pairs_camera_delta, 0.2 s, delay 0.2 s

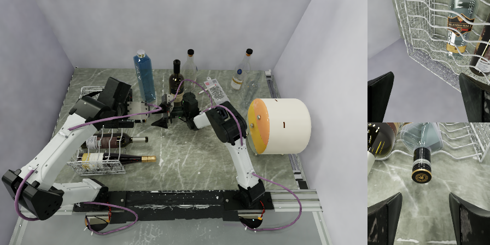R -144 -21 1037, -100 7 -3, -8 -86 51, 60. L -266 -59 811, -6 -16 98, 0 99 16, 86. Camera 931, 4 -52 -85

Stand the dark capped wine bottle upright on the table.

R: position x=-55 y=+9 z=+0 rotation rx=-0.4 ry=+0.0 rz=-0.6 | L: position x=+0 y=+0 z=+0 grip=+1
